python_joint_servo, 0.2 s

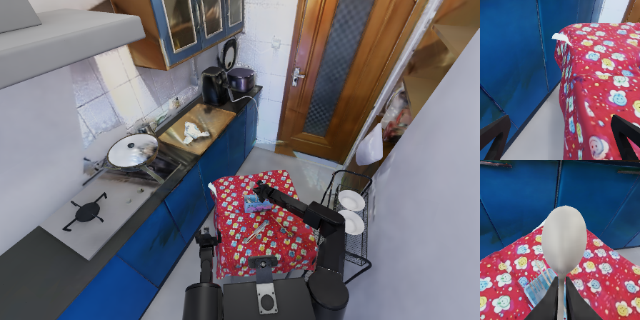R joints -68 30 83 -73 -66 2 16, 625 -50 221, 64 63 -44, 73 -67 12, 7. L joints -5 -6 1 104 6 1 -33, 438 241 97, 92 2 -39, 2 -100 0, 99. Camera -116 79 1253, 70 -4 -71, -7 -100 -1
right.servo_j([-1.181, 0.518, 1.453, -1.279, -1.143, 0.038, 0.277])
right.gripper.move(0.007)
left.servo_j([-0.082, -0.104, 0.016, 1.820, 0.102, 0.019, -0.570])
left.gripper.move(0.099)

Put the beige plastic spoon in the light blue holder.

right.servo_j([-1.137, 0.447, 1.432, -1.135, -1.101, 0.085, 0.215])
right.gripper.move(0.000)
left.servo_j([-0.078, -0.104, 0.017, 1.826, 0.104, 0.019, -0.579])
